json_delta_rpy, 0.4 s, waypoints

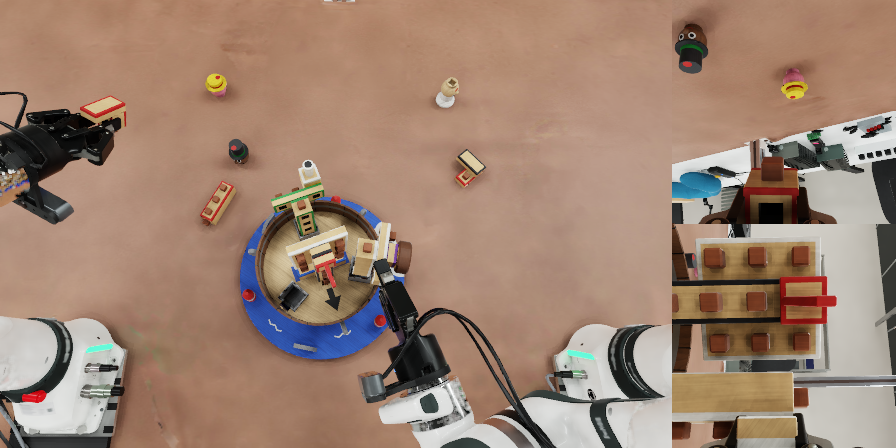R 132 -67 245, 94 35 0, 0 0 100, 32. L 380 401 274, 78 -33 -54, 45 89 9, 32. Camera 0 1 849, 32 1 -95, 1 -100 0

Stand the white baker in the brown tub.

{"right": {"position": {"x": -0.1, "y": -0.9, "z": -5.0}, "rotation": {"roll": 0.1, "pitch": -0.4, "yaw": 0.5}, "grip": 0.00}, "left": {"position": {"x": -0.1, "y": 0.1, "z": -0.4}, "grip": 0.00}}
